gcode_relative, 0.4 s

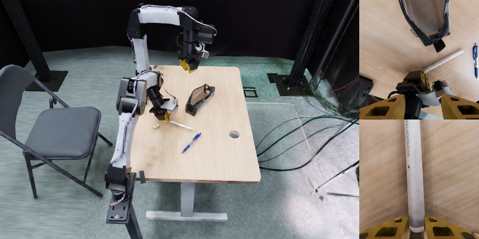R 145 104 17, 39 -21 -90, -43 -90 3, 11. L 246 216 235, -2 -17 -98, 61 -78 13, 31. Camera 241 -775 953, -2 68 -73, 100 4 0

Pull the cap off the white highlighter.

T1 G91 G1 X2.3 Y-10.3 Z52.6 A0.4 B-0.2 C11.1 S0.0
T2 G91 G1 X0.0 Y0.0 Z0.0 A0.0 B0.0 C0.0 S30.2
